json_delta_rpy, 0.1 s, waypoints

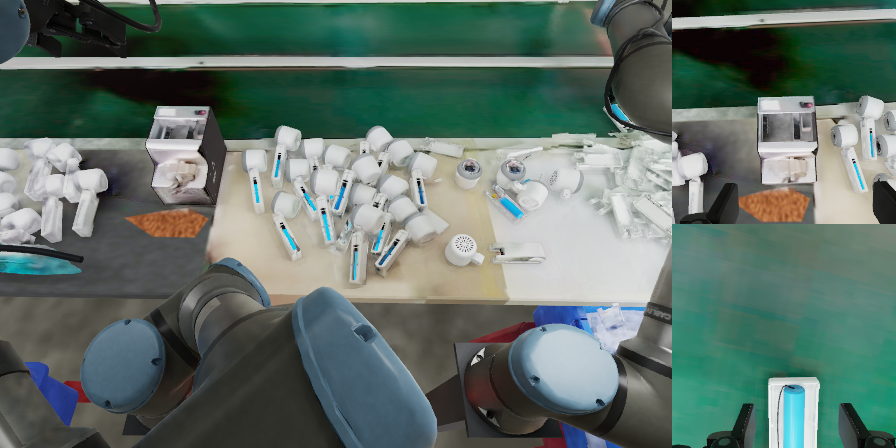R 733 -765 37, 1 -8 -100, 24 -97 8, 58. L 376 350 428, 49 -1 -87, -2 -100 0, 88. Camera -99 7 764, 51 1 -86, 1 -100 0

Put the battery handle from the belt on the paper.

{"right": {"position": {"x": -6.3, "y": -1.1, "z": -12.4}, "rotation": {"roll": -0.1, "pitch": -0.2, "yaw": 0.6}}}
